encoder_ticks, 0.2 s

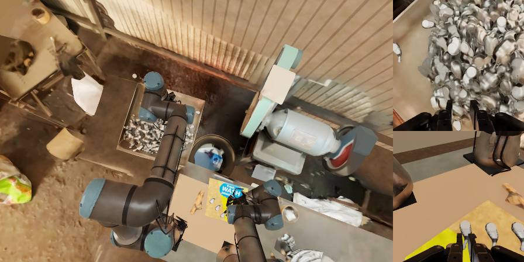R joints -67 -94 -140 -66 124 -316, 210 -75 27, -60 35 -72, 50 86 0, 11. L joints 102 -65 92 -117 -91 -42, 589 433 101, 0 -2 -100, -80 60 -1, 28. Camera 301 143 1234, 20 7 -98, 38 -92 1
1288,975,454,1301,3455,-1550,11,3207,1308,3096,716,1013,1575,28

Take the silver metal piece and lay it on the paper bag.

1288,974,451,1303,3454,-1551,0,3241,1423,2996,703,1024,1555,28
